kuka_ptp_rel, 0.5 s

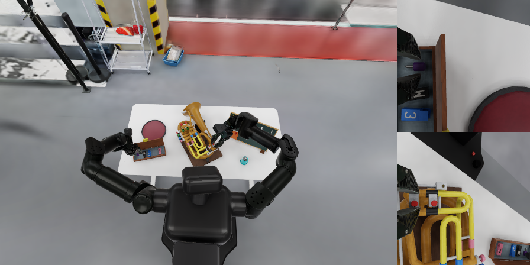R joints -84 -47 91 -97 -26 13 71, 419 -74 179, -26 46 -85, 87 50 0, 21. L joints 59 116 19 -90 137 32 22, 389 467 32, 13 4 -99, 24 -97 0, 24. Camera -147 -10 1415, 47 3 -88, 5 -100 -1

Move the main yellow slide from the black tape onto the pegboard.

R: GRIP(8.5)
L: PTP_REL {A1 -24.22, A2 -10.66, A3 -4.56, A4 -7.84, A5 3.06, A6 15.08, A7 14.82}
L: GRIP(35.2)
